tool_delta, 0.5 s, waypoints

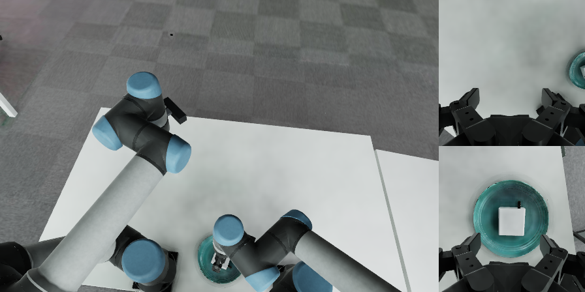R 41 957 183, 0 100 0, -39 0 -92, 80. L -163 745 465, 1 100 0, 66 -1 -76, 85. Camera 1089, 2 84 54, 100 -3 0

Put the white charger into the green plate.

done
